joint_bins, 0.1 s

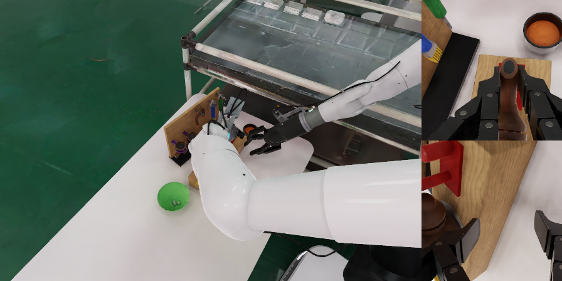R joints 51 -50 -81 78 -28 10 87, 439 -84 55, 57 47 -67, -61 -30 -73, 50. L joints -78 70 75 -51 76 36 -22, 517 -68 131, 30 -65 -70, -94 -32 -10, 16. Camera 135 486 928, 40 -46 -79, -75 -66 0

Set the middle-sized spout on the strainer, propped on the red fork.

128 128 128 128 128 128 128 137 128 128 128 128 128 128 128 31
